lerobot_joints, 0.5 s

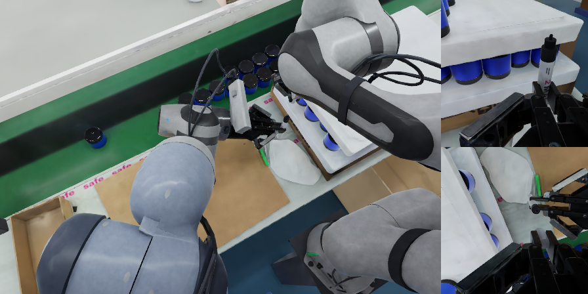R joints -6 -36 1 -147 0 111 15, 353 -337 317, 0 0 -100, 35 94 0, 14. L joints -65 32 22 -110 -102 113 -45, 344 -320 177, -35 -87 -34, -93 37 1, 13. Camera 74 23 970, 35 -19 -92, -48 -88 0
{"right_j1.pos": -6.2, "right_j2.pos": -36.3, "right_j3.pos": 0.9, "right_j4.pos": -147.0, "right_j5.pos": 0.4, "right_j6.pos": 111.2, "right_j7.pos": 15.1, "right_grip.pos": 16, "left_j1.pos": -64.9, "left_j2.pos": 32.4, "left_j3.pos": 21.7, "left_j4.pos": -110.0, "left_j5.pos": -101.6, "left_j6.pos": 112.7, "left_j7.pos": -44.8, "left_grip.pos": 15}

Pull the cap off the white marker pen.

{"right_j1.pos": -10.3, "right_j2.pos": -32.8, "right_j3.pos": -6.9, "right_j4.pos": -143.5, "right_j5.pos": -4.4, "right_j6.pos": 111.9, "right_j7.pos": 5.7, "right_grip.pos": 0, "left_j1.pos": -64.9, "left_j2.pos": 32.5, "left_j3.pos": 21.8, "left_j4.pos": -109.6, "left_j5.pos": -101.4, "left_j6.pos": 112.7, "left_j7.pos": -44.9, "left_grip.pos": 0}
